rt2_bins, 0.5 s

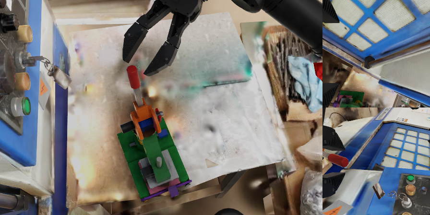R 453 -189 358, -14 92 -38, 99 15 2, 44. L 265 234 528, 54 -9 -84, -16 -99 0, 108. Camera 169 35 1039, 26 -26 -93, -71 -71 0

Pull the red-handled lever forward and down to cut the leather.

0 126 141 123 129 128 128 150 128 128 128 128 128 128 0
